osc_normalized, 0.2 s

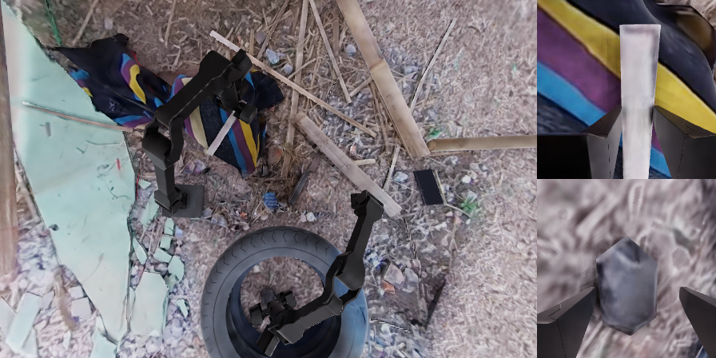R -433 2 38, -25 26 -93, -23 92 32, 72. L 346 139 150, -6 4 -100, -52 -86 0, 23. Camera 53 4 834, 5 0 -100, 0 -100 0

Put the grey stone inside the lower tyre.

[0.000, 0.000, 0.000, 0.000, 0.000, 0.000, -0.69, -0.002, -0.005, -0.005, -0.003, 0.006, -0.001, 0.06]
